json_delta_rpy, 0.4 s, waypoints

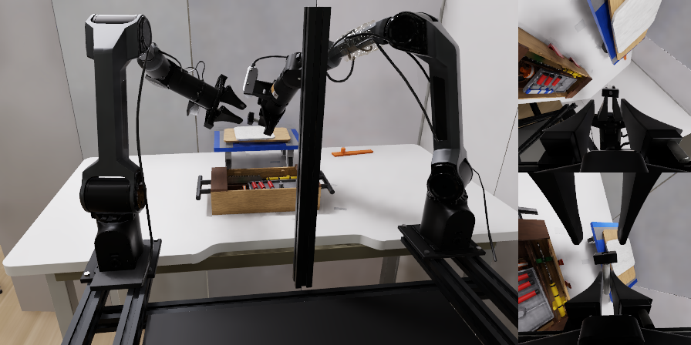R 387 2 184, 65 26 -71, 76 -24 61, 10. L 379 67 209, 11 -85 -51, 76 -26 60, 42. Camera -617 126 475, 91 -10 -40, -11 -99 0

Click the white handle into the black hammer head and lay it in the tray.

{"right": {"position": {"x": 0.1, "y": 0.0, "z": 0.0}, "rotation": {"roll": 0.0, "pitch": 0.0, "yaw": 0.1}, "grip": 0.00}, "left": {"position": {"x": 5.4, "y": 7.5, "z": 2.9}, "rotation": {"roll": 0.4, "pitch": -0.9, "yaw": 1.8}, "grip": 0.43}}
